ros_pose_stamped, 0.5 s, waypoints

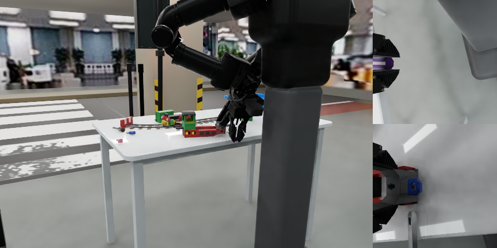R 285 100 54, 19 49 -85, -95 32 -3, 48. L 133 132 24, 25 -7 -97, 25 97 0, 18. Camera -729 828 344, 86 -46 -23, -47 -88 0
right_pose: {position: {x: 0.2855, y: 0.0997, z: 0.0540}, orientation: {x: -0.564, y: 0.780, z: 0.147, w: 0.228}}
right_gripper: {position: 0.0478}
left_pose: {position: {x: 0.1331, y: 0.1322, z: 0.0240}, orientation: {x: 0.127, y: 0.983, z: -0.019, w: 0.128}}
left_gripper: {position: 0.0179}

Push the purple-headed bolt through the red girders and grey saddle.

right_pose: {position: {x: 0.2879, y: 0.0963, z: 0.0492}, orientation: {x: -0.561, y: 0.783, z: 0.156, w: 0.217}}
right_gripper: {position: 0.0027}
left_pose: {position: {x: 0.1331, y: 0.1322, z: 0.0240}, orientation: {x: 0.127, y: 0.984, z: -0.019, w: 0.127}}
left_gripper: {position: 0.0000}
